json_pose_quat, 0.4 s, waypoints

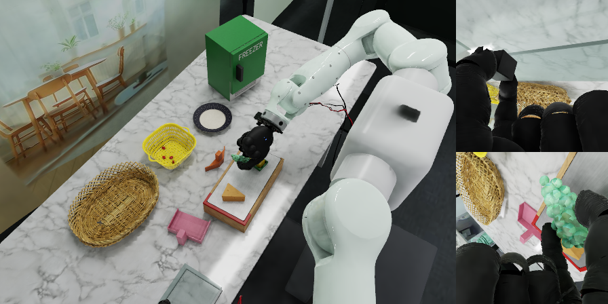R 333 -3 141, 23 10 -97, -5 -99 -12, 32, tips 1 -119 200, 0 -164 191, -9 -130 105, 7 -131 92, 23 -123 99. L 235 469 107, 2 -62 -79, 100 3 0, 19, tips -19 130 205, -28 162 189, -21 130 100, -12 126 86, 11 123 92. Camera 24 545 1079, 32 -48 -82, -83 -55 0
{"right": {"position": [0.333, -0.003, 0.141], "rotation": [0.057, -0.991, 0.032, -0.115], "gripper": 0.032, "thumb": [0.001, -0.119, 0.200], "index": [0.000, -0.164, 0.191], "middle": [-0.009, -0.130, 0.105], "ring": [0.007, -0.131, 0.092], "little": [0.023, -0.123, 0.099]}, "left": {"position": [0.235, 0.469, 0.107], "rotation": [0.234, 0.657, 0.679, -0.230], "gripper": 0.019, "thumb": [-0.019, 0.130, 0.205], "index": [-0.028, 0.162, 0.189], "middle": [-0.021, 0.130, 0.100], "ring": [-0.012, 0.126, 0.086], "little": [0.011, 0.123, 0.092]}}

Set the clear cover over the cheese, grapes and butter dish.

{"right": {"position": [0.307, 0.016, 0.118], "rotation": [0.064, -0.992, -0.013, -0.111], "gripper": 0.014, "thumb": [0.001, -0.120, 0.200]}, "left": {"position": [0.235, 0.469, 0.122], "rotation": [0.238, 0.656, 0.679, -0.228], "gripper": 0.000}}
